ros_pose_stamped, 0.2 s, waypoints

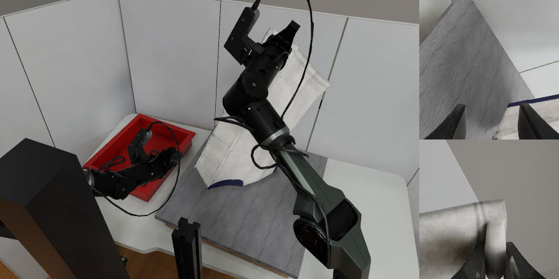R 408 -48 594, 99 -12 3, -8 -43 90, 12. L 305 194 228, 88 -30 -38, 17 -55 82, 36. Camera -248 -110 899, 68 24 -69, 33 -94 0
right_pose: {position: {x: 0.4078, y: -0.0482, z: 0.5938}, orientation: {x: 0.613, y: 0.334, z: 0.582, w: 0.417}}
right_gripper: {position: 0.0116}
left_pose: {position: {x: 0.3049, y: 0.1938, z: 0.2284}, orientation: {x: 0.771, y: 0.308, z: 0.424, w: 0.364}}
left_gripper: {position: 0.0357}

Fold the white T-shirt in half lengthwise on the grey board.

right_pose: {position: {x: 0.4205, y: -0.0557, z: 0.5927}, orientation: {x: 0.618, y: 0.318, z: 0.584, w: 0.419}}
right_gripper: {position: 0.0000}
left_pose: {position: {x: 0.3067, y: 0.1961, z: 0.2408}, orientation: {x: 0.747, y: 0.315, z: 0.441, w: 0.385}}
left_gripper: {position: 0.0360}
